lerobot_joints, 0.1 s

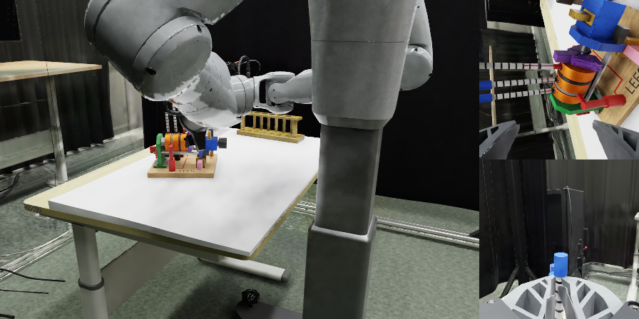R joints -111 -72 89 -100 20 -11 23, 441 -154 204, 88 47 -2, 47 -88 -6, 6. L joints 49 -53 6 -106 31 39 4, 396 -62 150, 73 -55 -41, -35 22 -91, 59. Camera -139 736 389, 41 -85 -32, -90 -43 0
{"right_j1.pos": -111.1, "right_j2.pos": -71.8, "right_j3.pos": 89.1, "right_j4.pos": -100.2, "right_j5.pos": 20.2, "right_j6.pos": -11.5, "right_j7.pos": 22.7, "right_grip.pos": 8, "left_j1.pos": 49.3, "left_j2.pos": -52.5, "left_j3.pos": 6.4, "left_j4.pos": -105.6, "left_j5.pos": 31.4, "left_j6.pos": 39.2, "left_j7.pos": 3.8, "left_grip.pos": 75}

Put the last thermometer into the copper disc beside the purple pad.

{"right_j1.pos": -110.9, "right_j2.pos": -71.9, "right_j3.pos": 89.0, "right_j4.pos": -99.5, "right_j5.pos": 20.2, "right_j6.pos": -12.0, "right_j7.pos": 22.9, "right_grip.pos": 1, "left_j1.pos": 49.3, "left_j2.pos": -52.5, "left_j3.pos": 6.4, "left_j4.pos": -105.6, "left_j5.pos": 31.4, "left_j6.pos": 39.2, "left_j7.pos": 3.8, "left_grip.pos": 77}
